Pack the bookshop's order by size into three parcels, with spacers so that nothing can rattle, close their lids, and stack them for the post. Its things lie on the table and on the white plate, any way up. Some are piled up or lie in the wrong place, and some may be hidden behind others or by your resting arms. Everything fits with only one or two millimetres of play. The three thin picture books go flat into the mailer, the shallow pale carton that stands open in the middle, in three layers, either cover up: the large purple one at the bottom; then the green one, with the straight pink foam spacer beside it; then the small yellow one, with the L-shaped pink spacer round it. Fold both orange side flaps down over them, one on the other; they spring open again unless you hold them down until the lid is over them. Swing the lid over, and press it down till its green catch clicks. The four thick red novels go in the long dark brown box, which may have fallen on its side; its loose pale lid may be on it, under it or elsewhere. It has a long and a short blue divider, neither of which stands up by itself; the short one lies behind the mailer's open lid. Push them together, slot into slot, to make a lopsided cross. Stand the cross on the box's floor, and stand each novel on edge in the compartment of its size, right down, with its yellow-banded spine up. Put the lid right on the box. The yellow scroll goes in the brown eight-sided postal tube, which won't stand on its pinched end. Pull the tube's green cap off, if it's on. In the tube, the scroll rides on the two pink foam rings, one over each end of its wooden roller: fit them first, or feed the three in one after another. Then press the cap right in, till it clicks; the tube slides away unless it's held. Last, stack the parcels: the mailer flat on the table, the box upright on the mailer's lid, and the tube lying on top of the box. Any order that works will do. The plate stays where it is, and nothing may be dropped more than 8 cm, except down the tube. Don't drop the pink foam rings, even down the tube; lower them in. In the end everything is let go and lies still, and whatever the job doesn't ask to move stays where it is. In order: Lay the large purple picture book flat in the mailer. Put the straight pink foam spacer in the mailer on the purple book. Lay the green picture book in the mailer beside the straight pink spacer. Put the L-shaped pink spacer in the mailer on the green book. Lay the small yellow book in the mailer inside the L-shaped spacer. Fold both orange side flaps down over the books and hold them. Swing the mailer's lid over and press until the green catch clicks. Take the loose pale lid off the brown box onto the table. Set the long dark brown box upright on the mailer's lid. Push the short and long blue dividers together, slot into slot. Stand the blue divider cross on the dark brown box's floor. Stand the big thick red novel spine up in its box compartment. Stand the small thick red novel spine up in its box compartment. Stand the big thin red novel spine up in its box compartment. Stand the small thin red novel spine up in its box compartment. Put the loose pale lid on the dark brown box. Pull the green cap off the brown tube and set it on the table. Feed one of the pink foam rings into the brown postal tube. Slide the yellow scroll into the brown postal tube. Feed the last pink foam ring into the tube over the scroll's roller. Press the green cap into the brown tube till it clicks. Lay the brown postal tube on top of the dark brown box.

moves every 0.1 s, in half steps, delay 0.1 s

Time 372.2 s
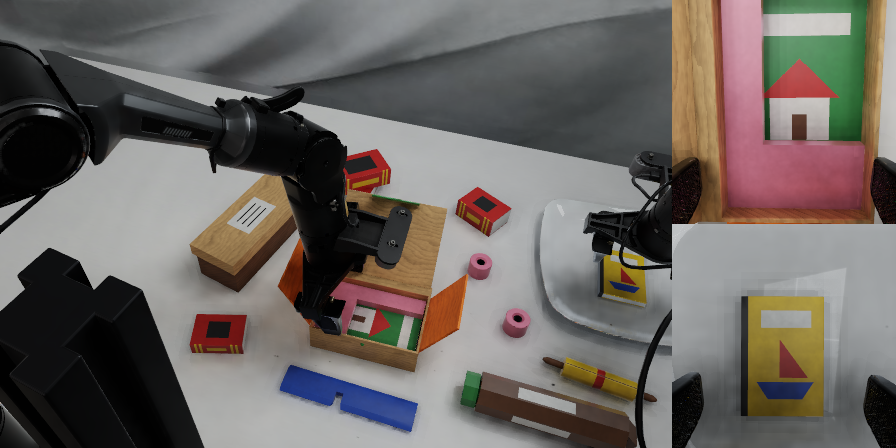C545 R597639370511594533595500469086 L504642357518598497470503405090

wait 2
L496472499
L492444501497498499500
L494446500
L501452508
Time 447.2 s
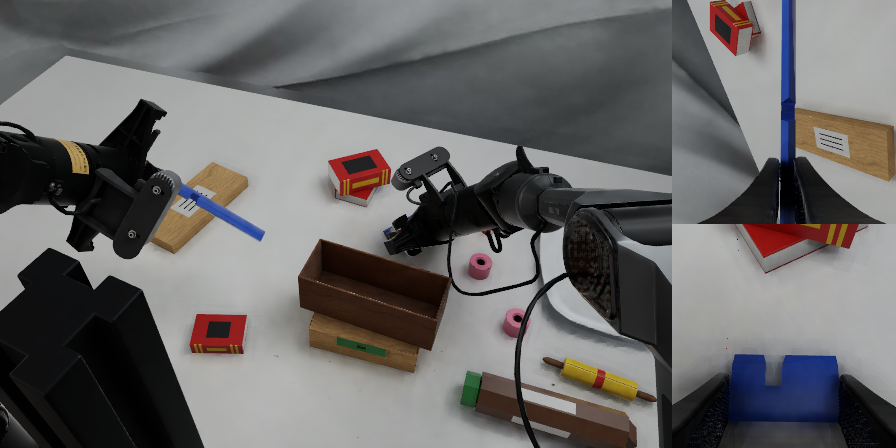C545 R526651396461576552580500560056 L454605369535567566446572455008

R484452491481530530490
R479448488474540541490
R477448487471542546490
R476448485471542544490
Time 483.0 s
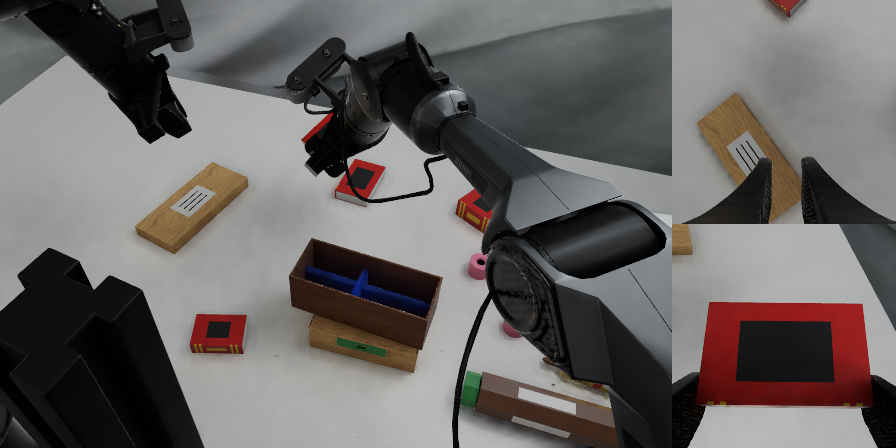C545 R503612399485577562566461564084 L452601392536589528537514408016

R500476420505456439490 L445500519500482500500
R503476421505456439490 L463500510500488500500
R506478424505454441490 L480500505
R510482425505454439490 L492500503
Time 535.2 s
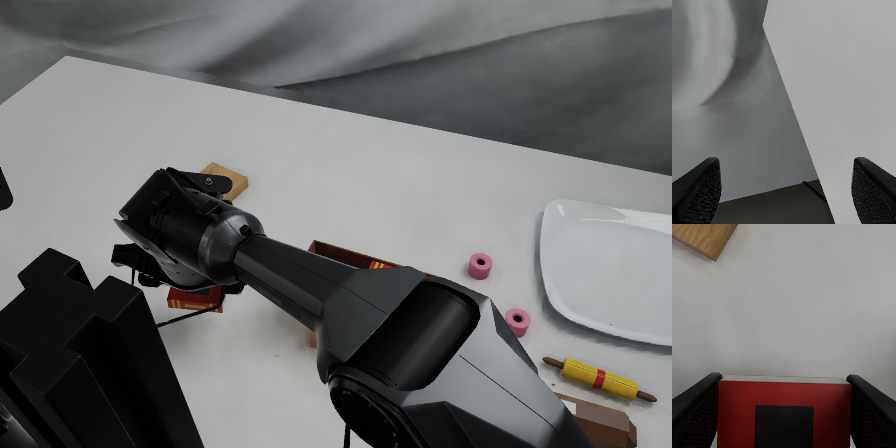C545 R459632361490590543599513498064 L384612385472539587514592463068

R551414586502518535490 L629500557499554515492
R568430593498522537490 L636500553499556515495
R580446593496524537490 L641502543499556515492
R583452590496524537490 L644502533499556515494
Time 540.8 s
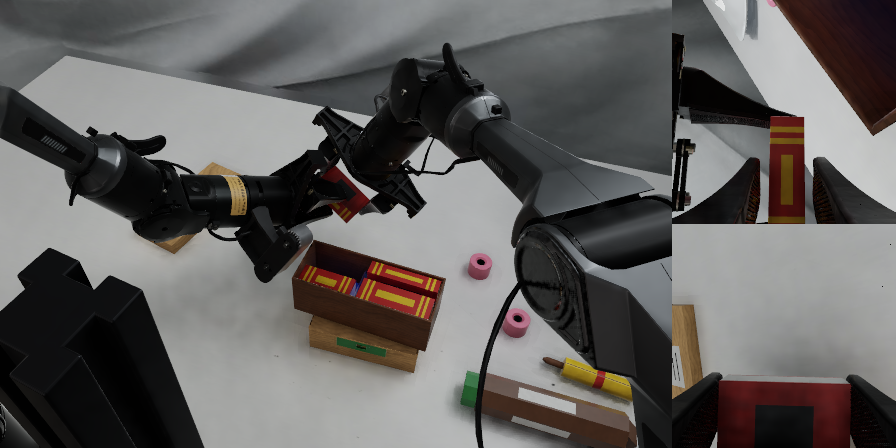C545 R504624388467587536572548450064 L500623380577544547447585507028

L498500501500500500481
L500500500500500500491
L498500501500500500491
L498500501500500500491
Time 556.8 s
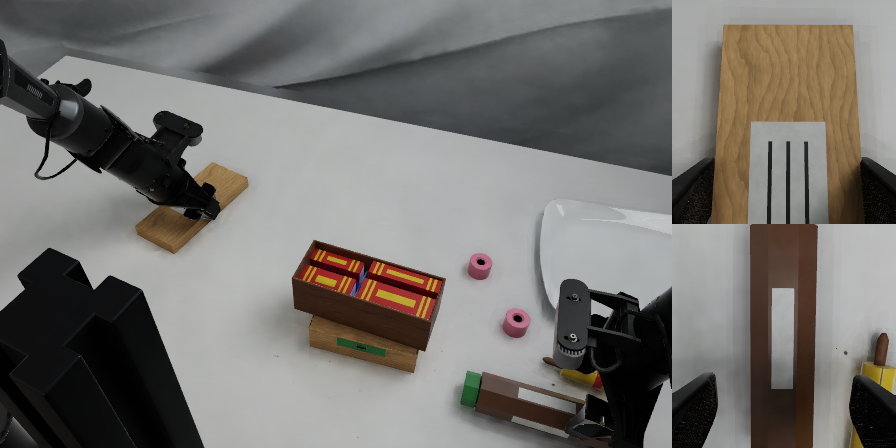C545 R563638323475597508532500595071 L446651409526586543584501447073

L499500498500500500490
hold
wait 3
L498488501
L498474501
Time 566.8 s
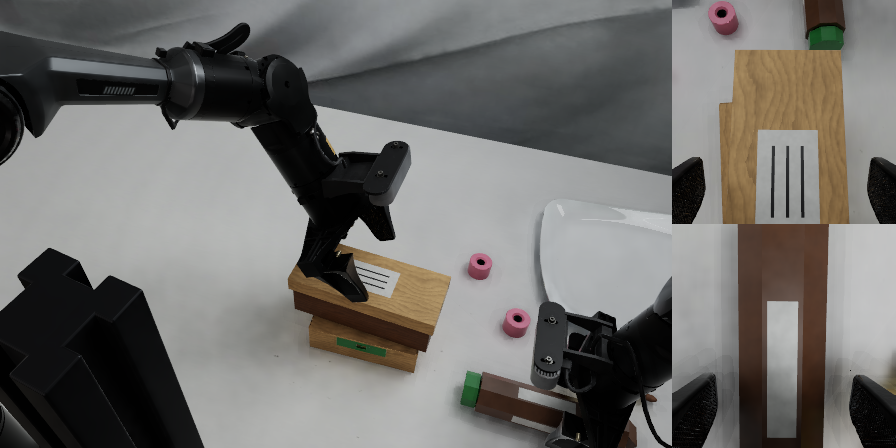C545 R561647324476597510532498595069 L511621353548586481462501408087

R497508497
R497508497
R497508497
R497508497
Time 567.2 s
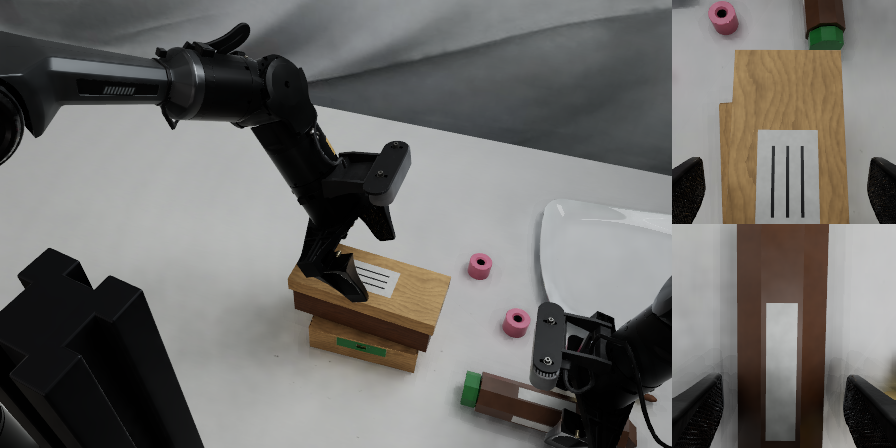C545 R560648324476597510531498595064 L511621353548586481462501408087

R497506499496500501493
R499504498498500501493
hold
hold
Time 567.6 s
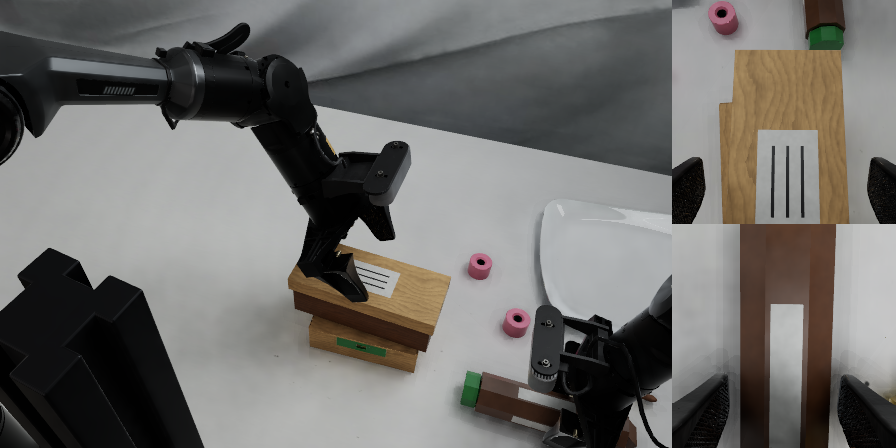C545 R560649323475597508531500595058 L511621353548586481462501408087

hold
hold
R500498500500500500493
R500498500500500500493
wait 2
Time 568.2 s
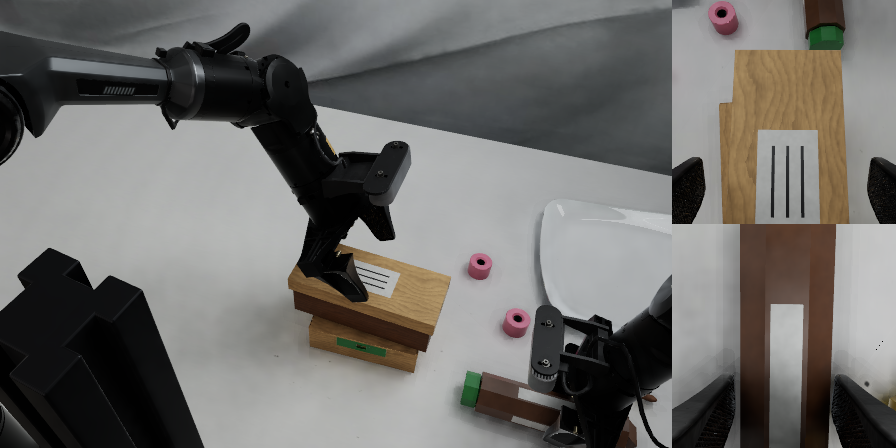C545 R560649323475597508531500595051 L511621353548586481462501408087

hold
hold
R500500500500500500480
R500500500500500500480
R500500500500500500490
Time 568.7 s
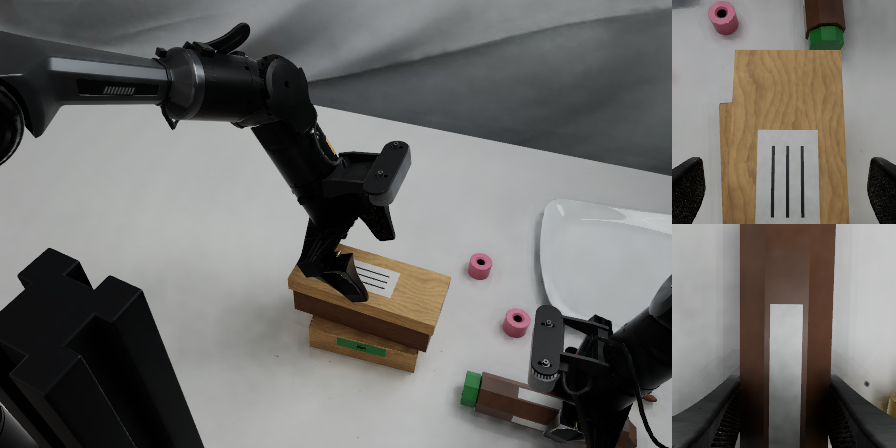C545 R560649323475597508531500595042 L511621353548586481462501408087

R500500500500500500490
R500500500500500500490
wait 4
R500490500 L508496487499500498494
R500480500 L518492473499502498494
R485450488503506508490 L535482442498504494482
R473422477507514514490 L547474414497506492485
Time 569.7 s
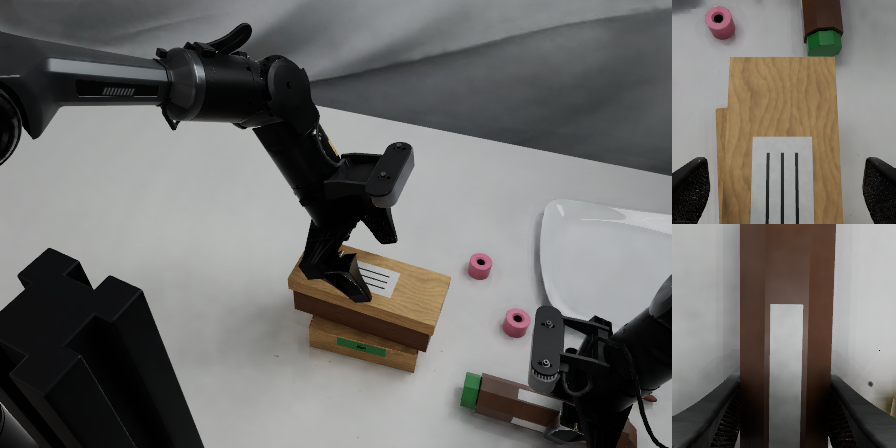C545 R560648323475596508531500595042 L513621350548586480461501408078

R459408467510518522490 L551470400497506491486
R452410457509520527490 L549470397495506491492
R453424461508518525490 L539476411495504491500
R459436465508514523490 L530480426495502491500
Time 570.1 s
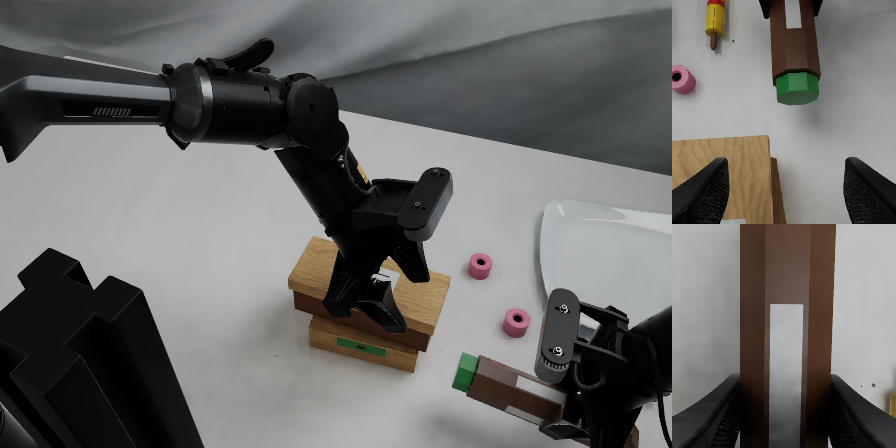C545 R554634318466593515538499593042 L520616335549584476455501411060

R471454476506512517490 L521486451496500493500
R480468484505508513490 L516490467
R489480493503506508490 L509494484
R495488498501504504490 L506498492
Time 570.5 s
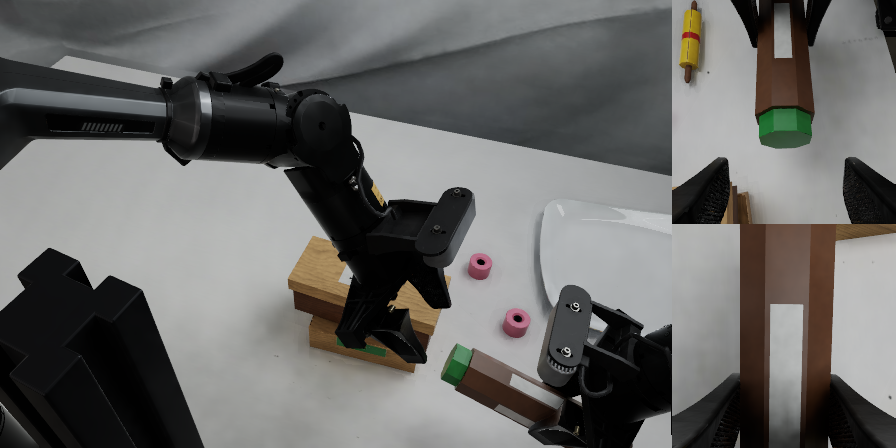C545 R550628314460589519542500591042 L523614326551582474453500411060

R498492501 L506500498
R498492501 L504500499
R498492501 L504500499
R498492501 L504500499
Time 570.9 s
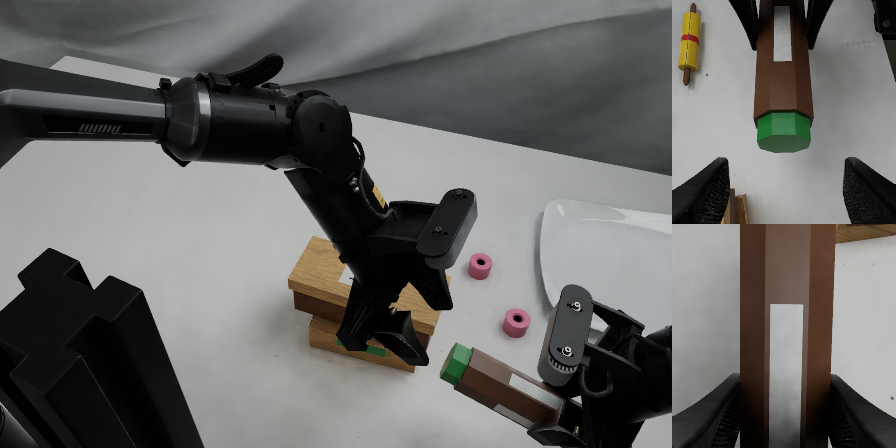C545 R549627313459589519543500590042 L523613326551582474454500411060

R498494501 L504500499
R498496501
hold
hold
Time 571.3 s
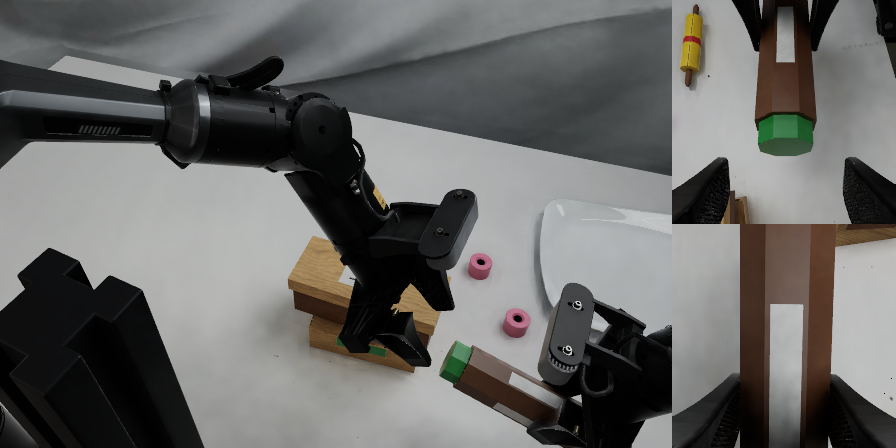C545 R549626313459589520543500590042 L524613326552581474455501411060

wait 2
L515524495501500504500
L530546488502500506500
L532552487503502508500
L527548493503502508500
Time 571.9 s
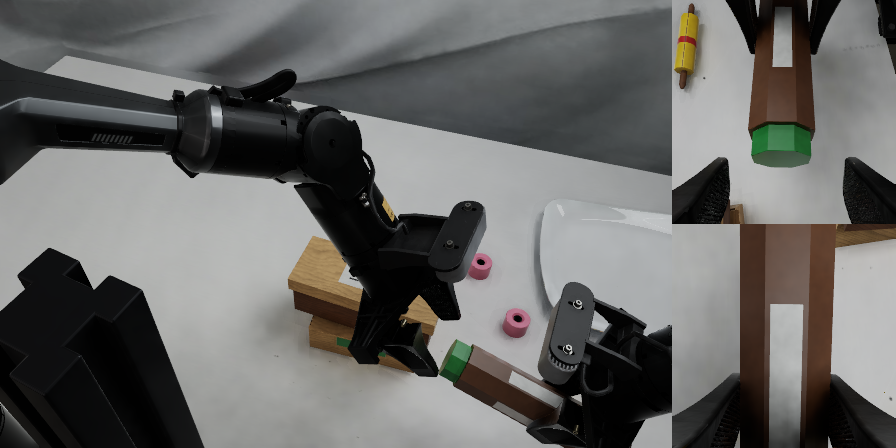C545 R549626313459589520543500590042 L526617324551582474455500411060

L519530500
L514518504
L508510506503500501495
L504508505503500501495
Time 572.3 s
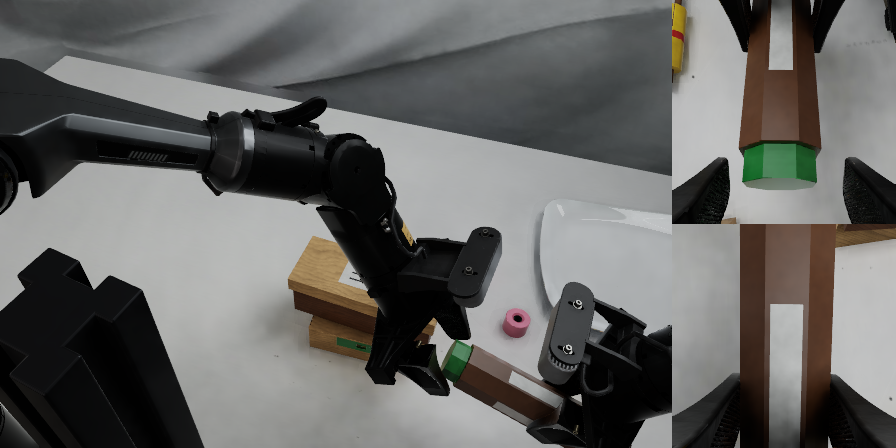C545 R549626313459589520543500590042 L529621322549583474455499411059

L504506505
L502506506
L501506504
L501504504
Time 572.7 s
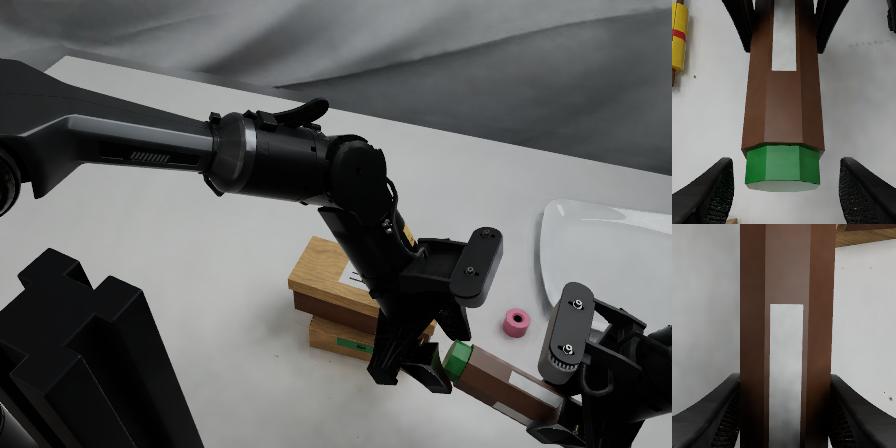C545 R549626313459589520543500590042 L529622323549583475455499411056

L503502501502502499494
L503502501502502499494
hold
hold
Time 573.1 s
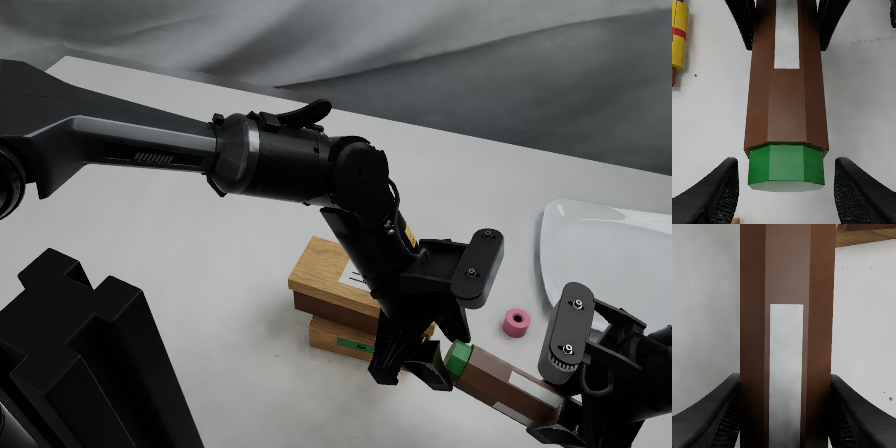C545 R549626313459589520543500590042 L529622323549584475455499411050

hold
hold
L500500500500500500495
L500500500500500500495
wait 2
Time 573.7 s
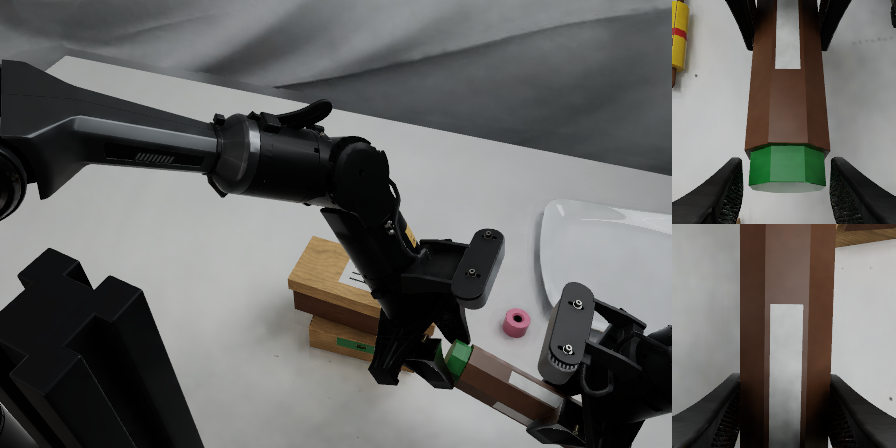C545 R549626313459589520543500590042 L529622323549584475455500411046

hold
hold
L500500500500500500479
L500500500500500500479
L499498498500500500489
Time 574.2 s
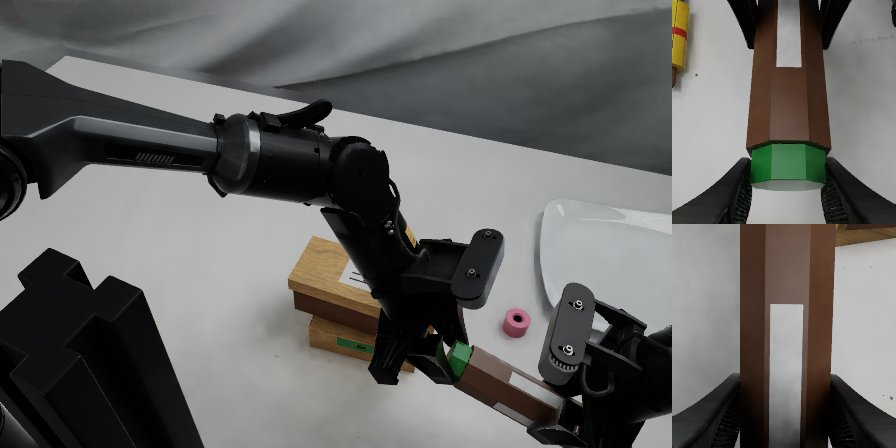C545 R549626313459589520543500590042 L529622323549584475455500411036

L499498498500500500490
L499500498500500500490
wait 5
L486496507
L473494513
L475494513
L471496514
R507502502 L468496517
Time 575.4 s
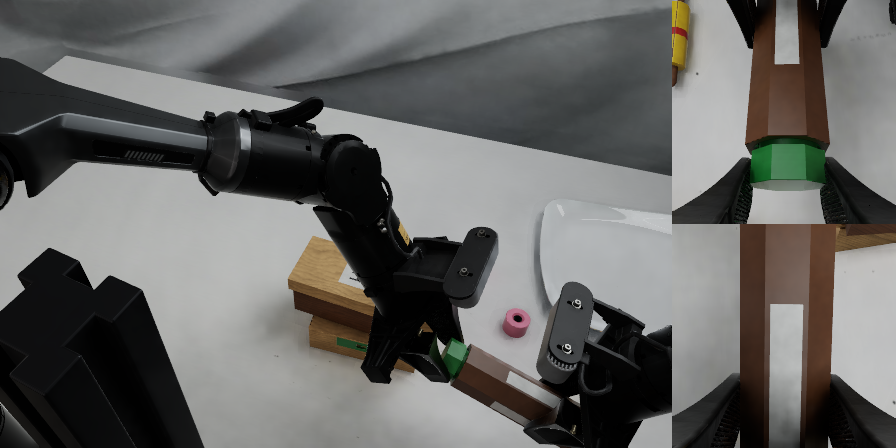C545 R548626313458588520544501590042 L528621323549584476454501411036

R507502502 L466496518
R507502502 L473496513
L476496510
L477494508
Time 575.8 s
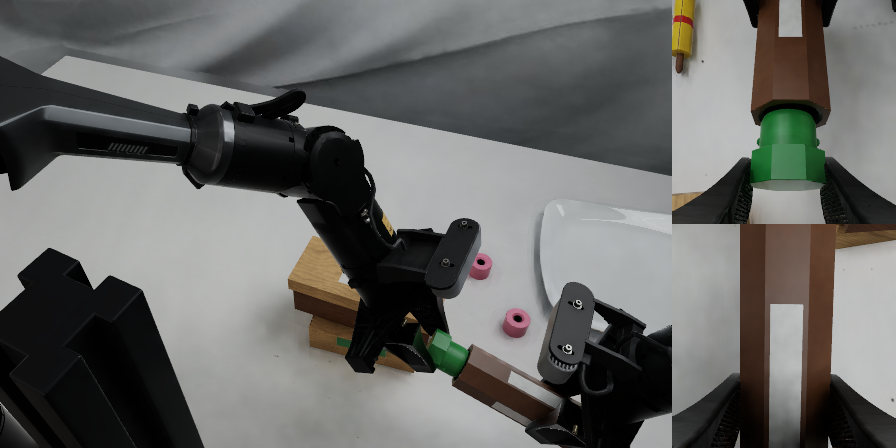C545 R549626313458589520544500590042 L524621326549584477454502411036

L476494510
L476492510
L477494508
L482494504
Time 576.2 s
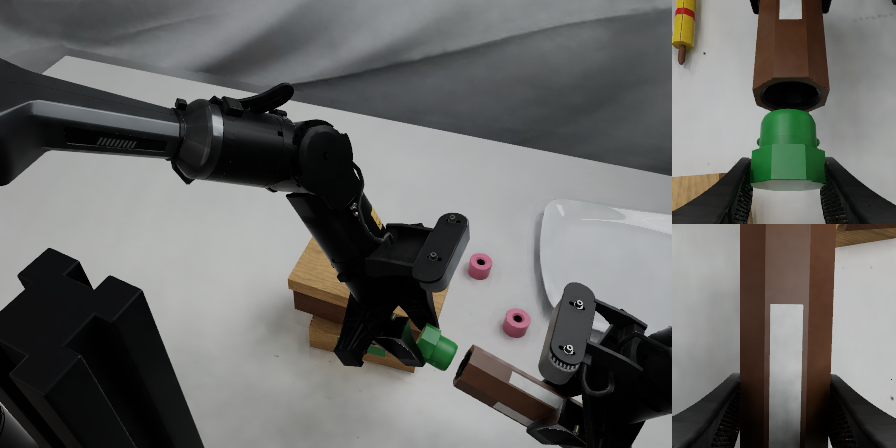C545 R549626313459589520544500590042 L522621327549584477454502411036

L488496502
L490496501
L490496501
L490496501
L492496501
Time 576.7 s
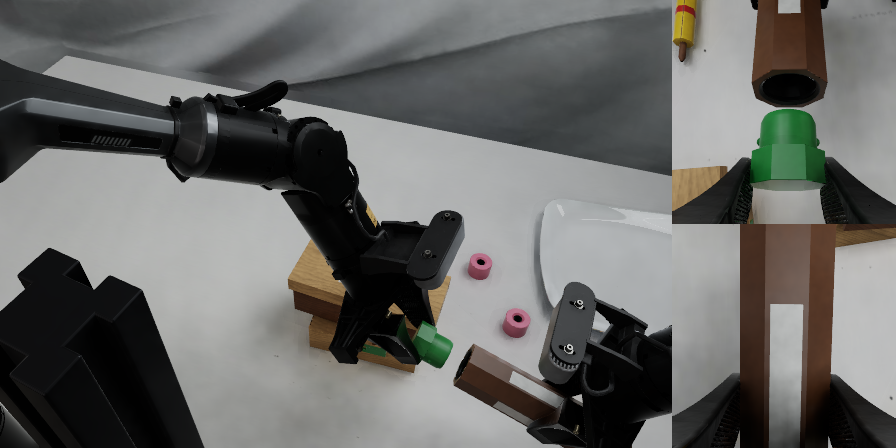C545 R549626313459589520544500590042 L521621328549584477454502411036

L494496500
L496498499
hold
hold
